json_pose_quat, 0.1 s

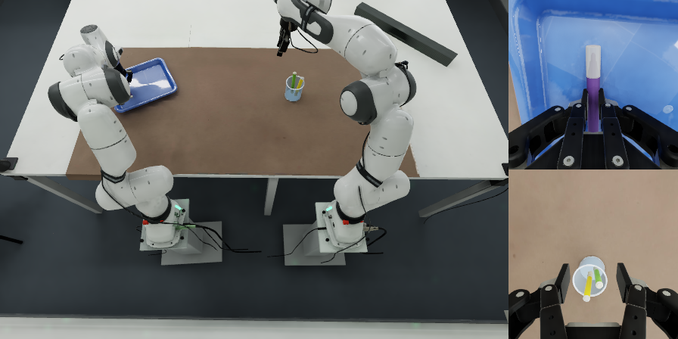R 619 -111 270, -3 21 -98, 100 -5 -5, 55. L 627 662 19, 0 0 -100, 53 -85 0, 15. Camera -318 -5 1105, 41 0 -91, 0 -100 0
{"right": {"position": [0.619, -0.111, 0.270], "rotation": [0.089, -0.724, -0.682, -0.060], "gripper": 0.055}, "left": {"position": [0.627, 0.662, 0.019], "rotation": [0.001, 0.962, 0.274, -0.001], "gripper": 0.015}}

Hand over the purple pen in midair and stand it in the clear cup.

{"right": {"rotation": [0.089, -0.724, -0.681, -0.060]}, "left": {"position": [0.626, 0.662, 0.035], "gripper": 0.000}}
